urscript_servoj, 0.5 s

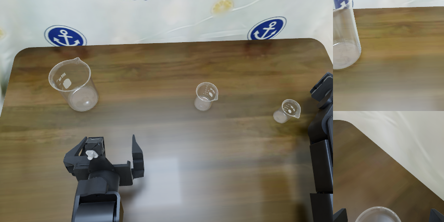R joints -29 2 -7 -67 6 -35 38, 580 -384 69, 63 -59 -50, -68 -74 1, 64. L joints -2 -5 1 112 6 0 -43, 441 228 117, 92 -1 -39, -1 -100 0, 99. Camera 279 135 610, 42 -7 -91, -7 -100 4
servoj([-0.5002, 0.0435, -0.1205, -1.1779, 0.1061, -0.6164, 0.6669]) # right
rq_move(93) # right
servoj([-0.0306, -0.0938, 0.0184, 1.9559, 0.1073, 0.0014, -0.7539]) # left
rq_move(1) # left

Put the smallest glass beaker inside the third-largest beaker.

servoj([-0.5083, 0.0380, -0.1213, -1.1662, 0.1004, -0.6108, 0.6654]) # right
rq_move(92) # right
rq_move(2) # left
